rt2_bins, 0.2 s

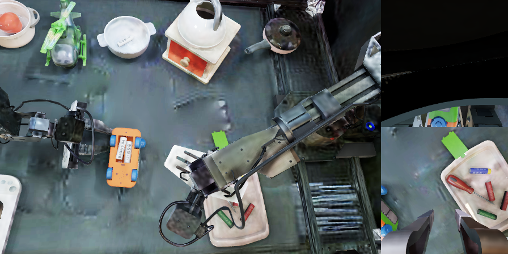R -141 -130 121, 15 -8 -98, -50 -87 -1, 29. L -36 59 14, -4 -91 -41, 98 -12 16, 22. Camera -253 3 713, 33 -18 -92, -7 -98 17

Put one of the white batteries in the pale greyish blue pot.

0 133 151 127 122 118 141 130 128 128 128 128 128 128 255
